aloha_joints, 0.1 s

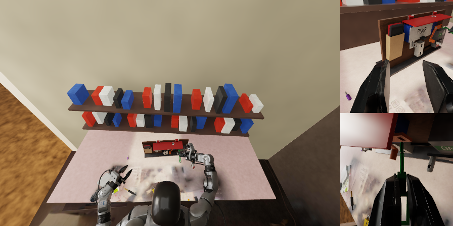R joints -69 -45 18 34 89 74 11, 378 -70 124, 36 78 -52, 37 -63 -69, 8. L joints 30 52 54 -23 -63 19 -46, 235 263 179, 85 -52 -4, -52 -85 0, 36. Camera -69 12 1021, 70 1 -72, 4 -100 3
[0.517, 0.900, 0.937, -0.408, -1.107, 0.325, -0.808, 0.45, -1.202, -0.778, 0.323, 0.597, 1.558, 1.298, 0.194, 0.11]

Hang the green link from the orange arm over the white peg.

[0.517, 0.900, 0.937, -0.408, -1.107, 0.325, -0.808, 0.46, -1.240, -0.769, 0.346, 0.643, 1.521, 1.294, 0.238, 0.00]
